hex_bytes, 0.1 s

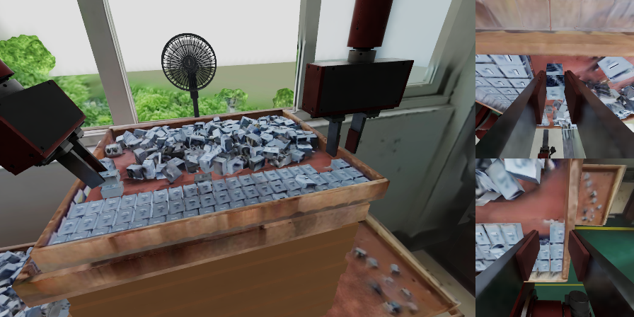R 188 191 377, 0 100 0, 97 0 25, 34. L -240 201 312, 40 91 10, -26 1 97, 19. Base. Head -14 30. Camera 223, -1 49 87, 100 2 0

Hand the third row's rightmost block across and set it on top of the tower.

7FC7FB82D800800800FFF800800800800800800FFF800800800800800
